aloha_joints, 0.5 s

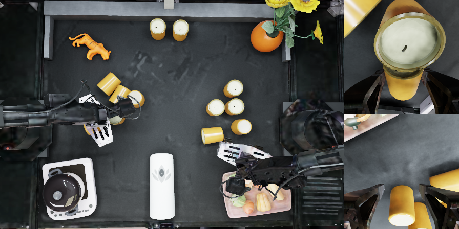R joints 22 0 43 -16 58 -42, -45 -228 37, 27 -8 -96, 25 97 -1, 55. L joints 7 2 42 -5 56 -14, 16 224 37, -8 17 -98, -91 -42 0, 48. Camera -9 6 856, 7 -3 -100, 0 -100 3
[0.116, 0.035, 0.731, -0.079, 0.985, -0.236, 0.87, 0.385, 0.001, 0.749, -0.271, 1.008, -0.730, 1.00]

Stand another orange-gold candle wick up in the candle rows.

[0.142, -0.268, 0.788, -0.078, 0.938, -0.212, 0.09, 0.218, -0.045, 0.862, -0.321, 0.915, -0.828, 1.00]
